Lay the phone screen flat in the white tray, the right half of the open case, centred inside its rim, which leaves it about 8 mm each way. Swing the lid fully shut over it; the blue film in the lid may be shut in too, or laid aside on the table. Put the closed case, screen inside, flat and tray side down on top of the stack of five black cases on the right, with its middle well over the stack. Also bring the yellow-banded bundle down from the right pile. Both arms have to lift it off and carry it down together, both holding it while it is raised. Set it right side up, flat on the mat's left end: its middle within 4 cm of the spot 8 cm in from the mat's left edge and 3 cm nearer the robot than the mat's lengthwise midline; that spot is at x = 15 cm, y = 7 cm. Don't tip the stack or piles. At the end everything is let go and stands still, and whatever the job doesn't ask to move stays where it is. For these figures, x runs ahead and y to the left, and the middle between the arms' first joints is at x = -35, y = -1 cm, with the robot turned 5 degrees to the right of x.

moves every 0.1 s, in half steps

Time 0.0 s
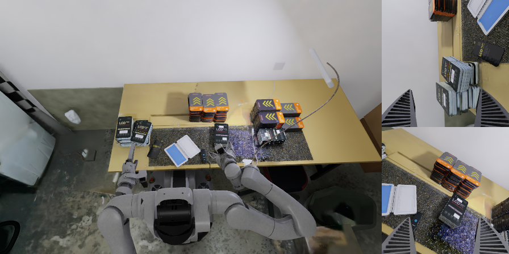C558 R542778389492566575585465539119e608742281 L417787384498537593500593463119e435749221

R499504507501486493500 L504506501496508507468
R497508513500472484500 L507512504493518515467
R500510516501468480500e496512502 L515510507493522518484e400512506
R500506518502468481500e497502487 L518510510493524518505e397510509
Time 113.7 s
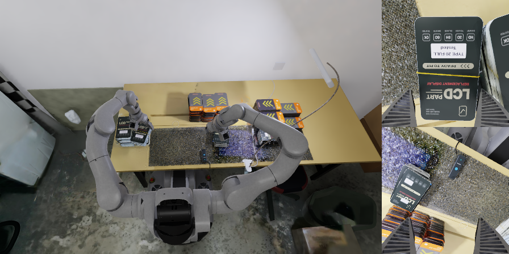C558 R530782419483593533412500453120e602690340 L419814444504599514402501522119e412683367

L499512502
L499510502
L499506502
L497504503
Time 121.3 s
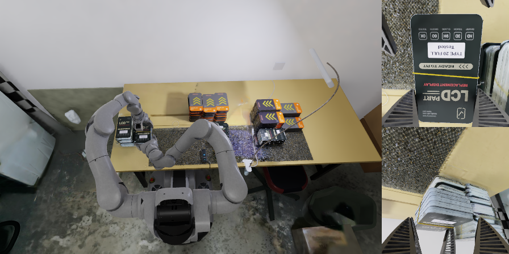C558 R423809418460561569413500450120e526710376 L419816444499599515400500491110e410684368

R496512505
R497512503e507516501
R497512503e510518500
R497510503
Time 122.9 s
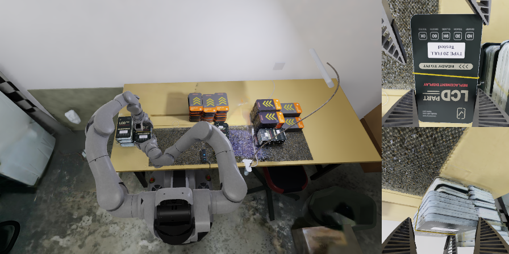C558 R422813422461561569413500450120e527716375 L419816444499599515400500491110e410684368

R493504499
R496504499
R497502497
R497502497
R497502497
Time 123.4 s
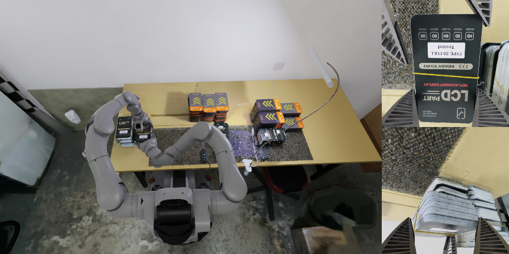C558 R421814422460561569413500450120e527717375 L419816445499599515400500491110e410684368

hold
hold
hold
hold
R500500500498500499494
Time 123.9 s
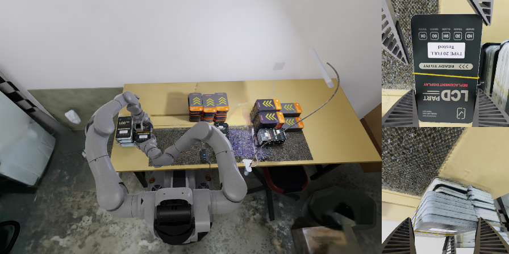C558 R421814421460561568414500450118e526717375 L419816444499599515400500491110e410684368

R500500500498500499494
R502498501500500500488
R500496503500500500488
R502498504500500500488
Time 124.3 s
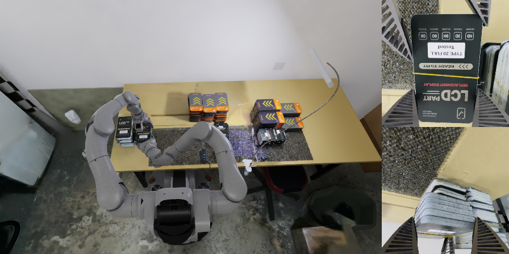C558 R421814421460562568414500449109e526717375 L419816445499599515400500491110e410684368

R503498503500500500494
R503498503500500500494
R503498503500500500494
R502498501501500498504
hold
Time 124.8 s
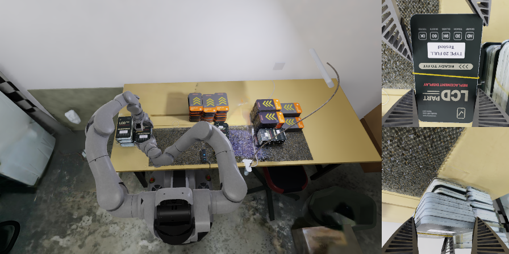C558 R421814421460562568414500449109e527716375 L419816445499599515400501491110e410684367

hold
hold
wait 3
R503486503 L500488497
R506472502 L503472497
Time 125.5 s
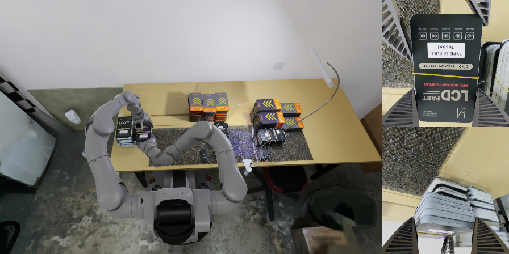C558 R421812421460562568414501449109e527715375 L420814445499599516400501491110e410683367

R514476493 L512476489
R520486488 L520488482
R524492486 L524494481
R524492486 L522494482
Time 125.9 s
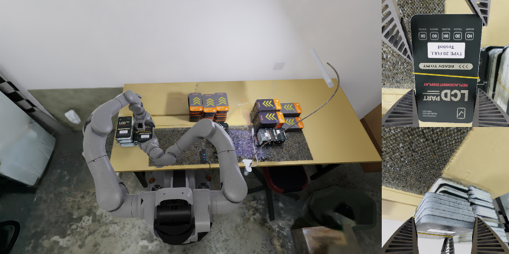C558 R425810419461562568414501449109e530712376 L424811442499599516400500491110e410680366

R524492486 L524496481
R518494491 L516498487
R516496490 L516498487
R521496487 L520500482
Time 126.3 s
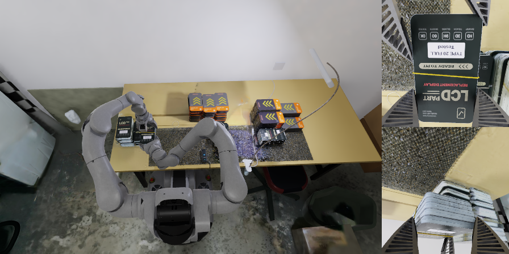C558 R430809416461562568414501449109e532710377 L428811440499599515400501491110e410677365

R526498485 L524500481
R524498483 L524500481
R524498483e502478501 L522500479
R526498485e498474499 L524500481
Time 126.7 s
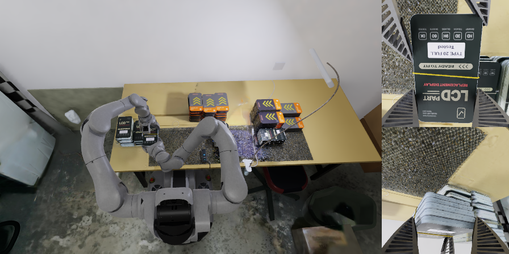C558 R435809413460562568414501449109e534708377 L433811437499599516400501491110e410675364

R521496487 L521500481
R521498487 L521500481
R524498486 L524500481
R526498485 L526500480
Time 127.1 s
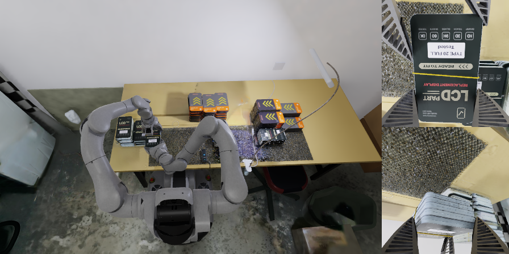C558 R439809410460562568414501449109e535705377 L437811434499599516400501491110e410674363

R526498485e496480499 L526502480
R526498485e491476498 L525502479
R524498483 L525500479
R523498485 L522500479
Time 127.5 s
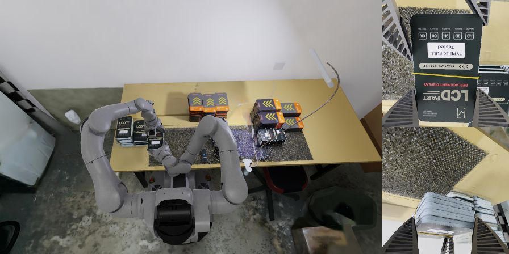C558 R444809407460562568414501449109e534702377 L442811430499599516400501491110e411672363

R523504485 L522506482
R523510485 L522512482
R523514485e484494497 L522516479
R522516482e480496496 L521520478
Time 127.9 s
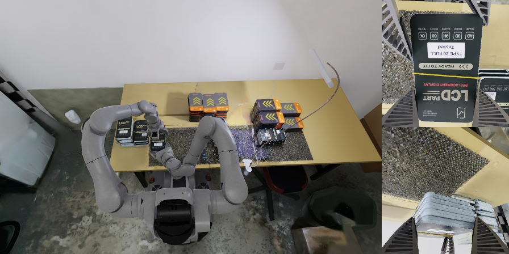C558 R448811404460562568414501449109e534701377 L446813428499599516400501491110e412672363

R522516482 L523518478
R521514484 L519516480
R512522489 L511524483
R504530493 L503530490
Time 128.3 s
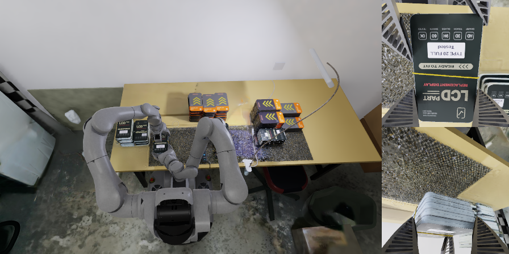C558 R451814402460562568414501449108e532702377 L449816426499599516400501491110e413673364

R500534497 L501534493
R500534497 L501536493
R501532498 L501534493
R500530497 L501532493
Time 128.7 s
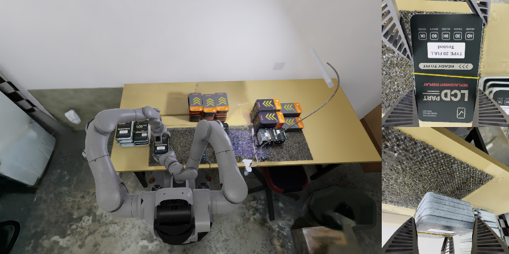C558 R452819402461562568414501449108e531707377 L450821426499599516400501491110e414676366

R500524497 L501528493
R500524497 L499526492
R498522499 L498524493
R500520497 L499524494
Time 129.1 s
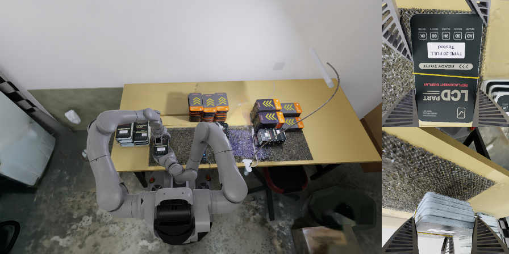C558 R451824402461562568414501449108e530711376 L450826426499599516400501491110e415679367

R501518498 L501522493
R500518497e511526499 L499520494
R498516499e513526500 L498518493
R501516498 L499516494
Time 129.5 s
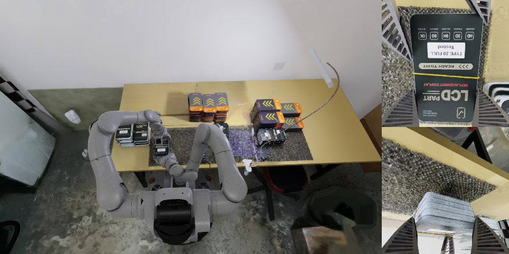C558 R451827402460562568414501449108e531715376 L450829426499599516400501491110e415681368

R501514498 L499516494
R501514498 L501514493
R501512498 L501514493
R501512498 L501512493
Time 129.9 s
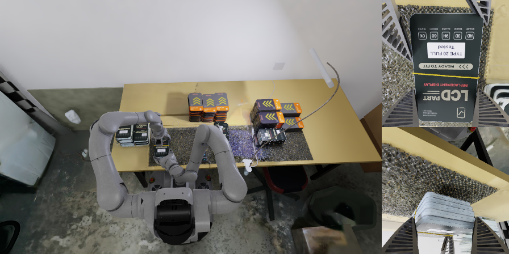C558 R451829402460562568414501449108e531717376 L450831426499599516400500491109e416683368

R501512498 L499512494
R501510498 L499512494
R501510498 L501510493
R501510498e508514499 L501510493
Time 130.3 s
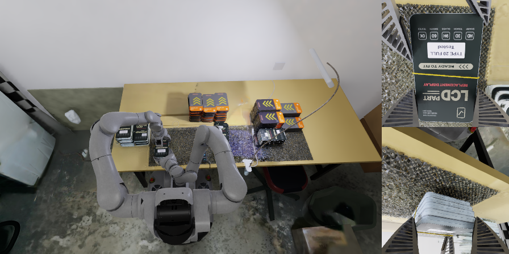C558 R451830402460562568414501449108e531718376 L449832426499599516400500491109e416684368

R501510498e510514500 L501510493
R501508498 L501508493
R501506498 L501508493
R501508498 L502508494
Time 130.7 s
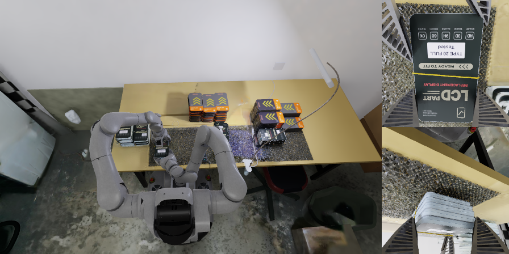C558 R451831402460562568414501449108e532719376 L449833426499599516400500491109e416684369

R501508498 L502508494
R501508498 L501508493
R501508498 L501510493
R501510498 L501510493
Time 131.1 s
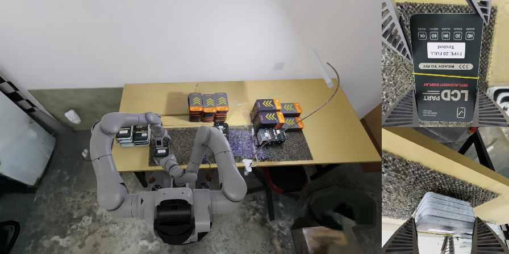C558 R451832402460562568414501449108e532720376 L449834426499599516400500491109e416685369

R501510498 L501510493
R501506498 L501508493
R501504498 L502504494
R501504498 L502504494
R501504498 L501504493
R501504498 L501504493
L499502494
L499502494
L501502493
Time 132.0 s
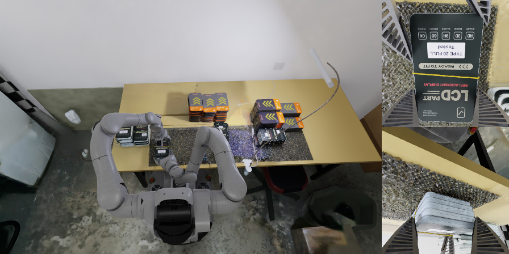C558 R451833402460562568414501449108e532721376 L449835426499599516400500491109e417685369

R501502498499500502514 L501502493499500502514
R501502498499500502513 L502502494500500500512
R501502498499500502509 L503502497498500499511
hold
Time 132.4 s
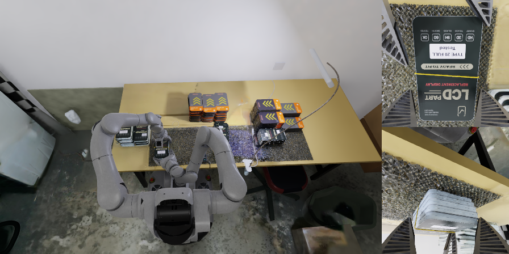C558 R452833402460562568414500449119e533720376 L449835425499599515400500491119e417685369

R498502496
hold
hold
R512464479 L501458498
R524428458 L503414500
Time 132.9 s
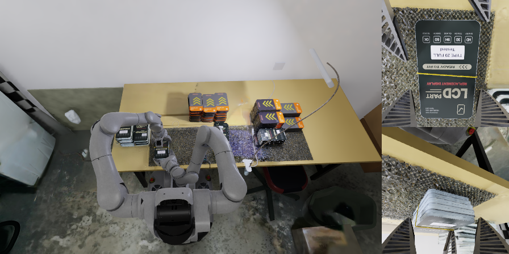C558 R453829399460562567414499449119e533718376 L450830424499599514400500491119e416683368

R529408452 L501390506
R528406453 L496388507
R514442473 L496430507
R501476493 L498472506
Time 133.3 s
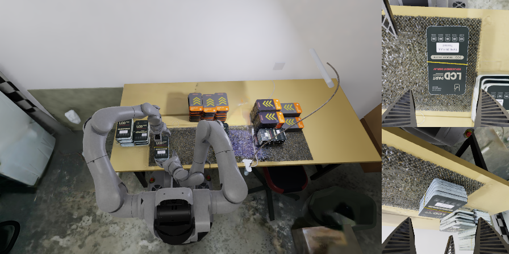C558 R458816392460562567414500449119e531707377 L450814425499599515400501491119e413672363

R497494500 L497496500
R496496499
R496496499
R496496499
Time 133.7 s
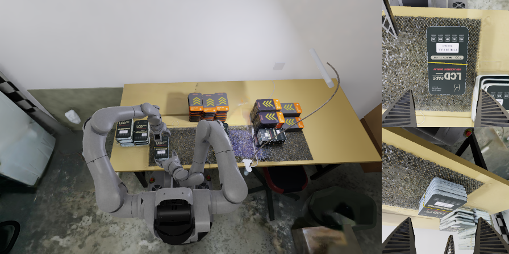C558 R458815392460562568414500449119e531706377 L450814425499599515400500491119e413672363

hold
hold
hold
hold
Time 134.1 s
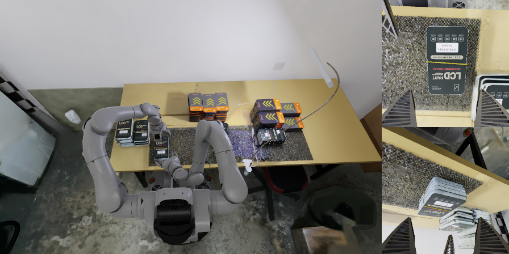C558 R457815392460562568414500449119e531706377 L450814425499599515400500491119e413672363

hold
hold
hold
hold
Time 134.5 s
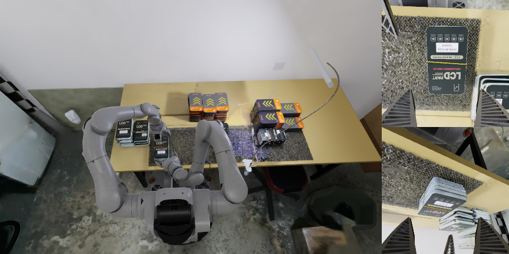C558 R457815392460562568414500449119e531706377 L450814425499599515400500491119e413672363

hold
hold
hold
hold
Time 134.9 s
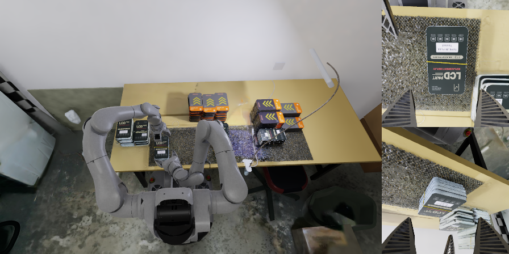C558 R457815392460562568414500449119e531706377 L450814425499599515400500491119e413672363

done
